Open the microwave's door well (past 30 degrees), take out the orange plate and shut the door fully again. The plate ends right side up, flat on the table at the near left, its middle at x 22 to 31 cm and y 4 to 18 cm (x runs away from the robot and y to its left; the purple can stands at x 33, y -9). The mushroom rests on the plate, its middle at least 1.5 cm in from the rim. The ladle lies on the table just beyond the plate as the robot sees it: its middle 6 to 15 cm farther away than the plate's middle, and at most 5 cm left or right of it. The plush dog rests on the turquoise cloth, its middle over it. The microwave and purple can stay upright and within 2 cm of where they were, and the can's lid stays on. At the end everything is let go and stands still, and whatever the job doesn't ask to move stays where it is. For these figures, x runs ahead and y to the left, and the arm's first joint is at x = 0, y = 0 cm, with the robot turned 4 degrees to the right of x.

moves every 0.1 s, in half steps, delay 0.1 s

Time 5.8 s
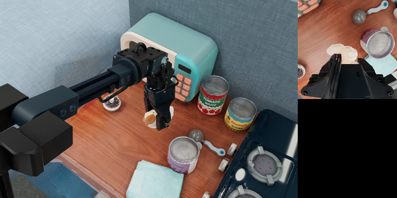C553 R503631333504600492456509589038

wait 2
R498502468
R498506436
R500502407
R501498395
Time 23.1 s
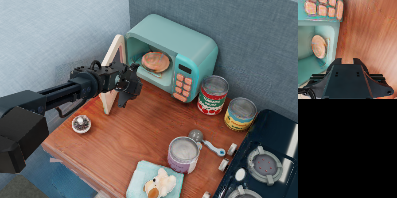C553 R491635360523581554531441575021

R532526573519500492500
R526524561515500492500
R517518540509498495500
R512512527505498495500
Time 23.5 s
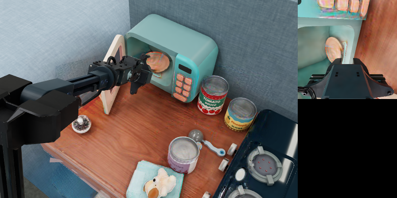C553 R496638374527572564529431566021

R506506513
R505502505
R504500501
R502498504
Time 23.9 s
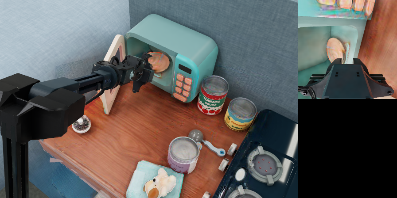C553 R497640376527571565529430565021

R502498504
hold
hold
hold
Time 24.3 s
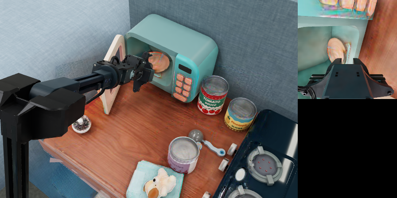C553 R498639376527571565528429565021

R505506507
R510514515498502500500
R513520523
R513524525
R511522521
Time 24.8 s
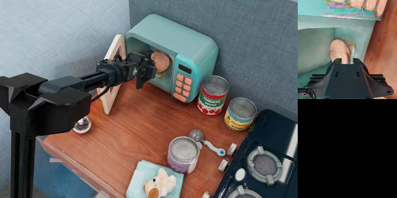C553 R500641381529569566527428564021

R508518513
R507512507
R502508504
R499504496500502502489
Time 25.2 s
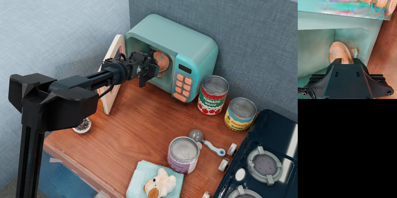C553 R501643384528570566527428564021

R499504492500502502489
R499502492500502502484
R499496494500502500489
R499498494500502502490
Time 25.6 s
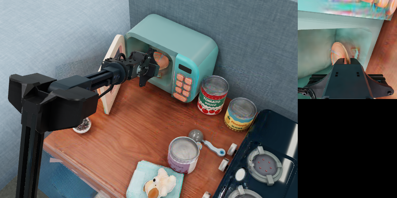C553 R501643384529569566527428564010

R499502494498500500491
R499490490498502502491
R496478488
R496470484
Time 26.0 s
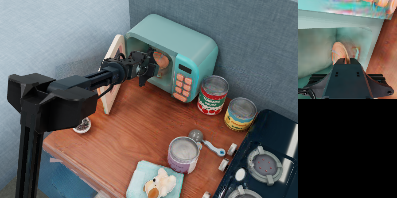C553 R501642384529569567527427563010

R496464484
R499470490
R499486494
R499498494
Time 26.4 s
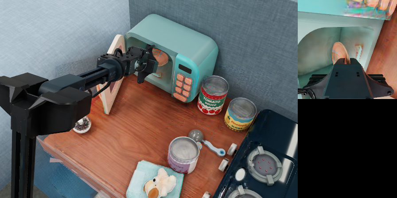C553 R500638382529569566527428563009

R499498494
R499498496
R499498496
R499498496
hold
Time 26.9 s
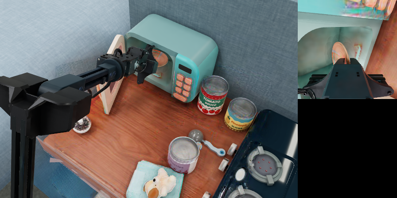C553 R500638382529570566527428564009

hold
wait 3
R489498477
R479494458500498500492
R470490427
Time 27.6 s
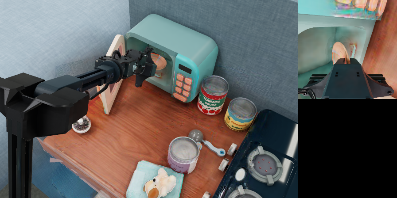C553 R498639378527572564528430566009

R470488409504502498492
R466490395
R466490395
R460494396
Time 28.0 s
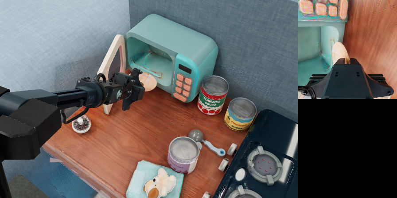C553 R491639359528572563529431566009

R458500394
R456502397
R456506397
R466514424
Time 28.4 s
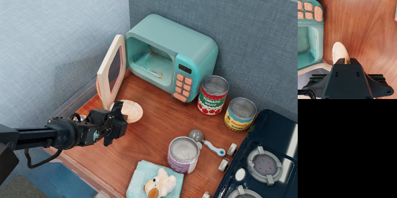C553 R482641337528572564528431566009

R476524451502500500492
R484534470
R488540481498498502492
R493530491
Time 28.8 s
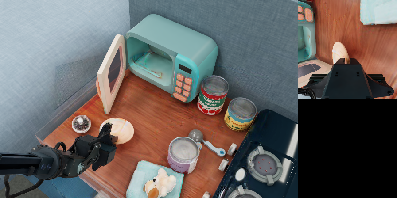C553 R478644328529570566528428564009

R495522493
R496508499498498500514
R498506498498498500514
R498506498498500500511
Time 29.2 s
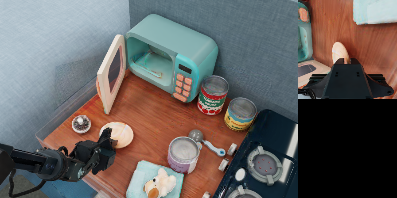C553 R477647327528570566528428564016

R498504500
R498504500
R498504500
hold
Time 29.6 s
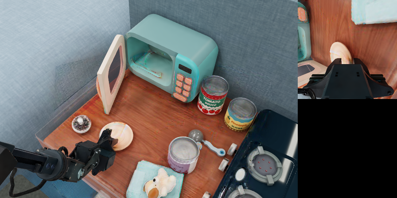C553 R477648327528571565528429565022

hold
hold
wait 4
R500480498494498503500
R497464494488498504500
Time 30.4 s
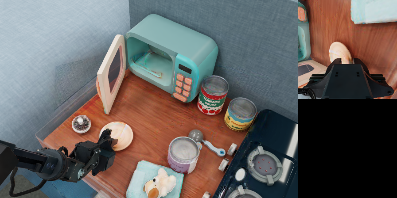C553 R477648326527572563529431567022

R498454502484498504500
R497458506479498509500
R498458514479496509500
R498460514479496509500
